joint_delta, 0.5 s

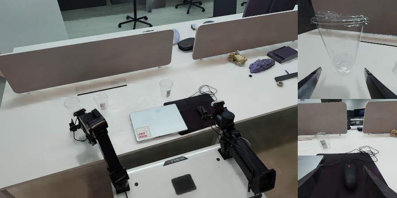R joints -2 2 0 -3 0 2, 246 -302 134, 99 -1 -12, -1 -100 -4, 88. L joints 18 118 43 67 0 0, 477 459 62, 93 31 -18, 31 -95 0, 87. Camera -462 312 1072, 67 -22 -71, -31 -95 0

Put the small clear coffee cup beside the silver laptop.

L369425424477499506501
